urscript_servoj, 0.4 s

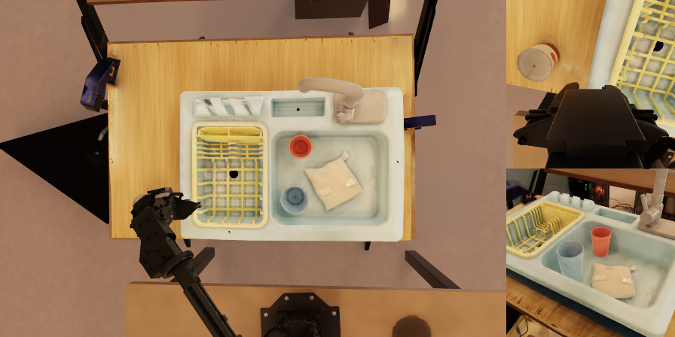R joints 38 7 7 0 74 26, 262 200 117, -1 0 -100, 19 -98 0, 24. Camera 346 -15 913, -2 10 -99, -4 -99 -10
servoj([0.6603, 0.1197, 0.1171, -0.0080, 1.3002, 0.4585])
rq_move(138)

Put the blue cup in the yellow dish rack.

servoj([0.2543, -0.0848, 0.3483, 0.0316, 1.2558, 0.0296])
rq_move(143)
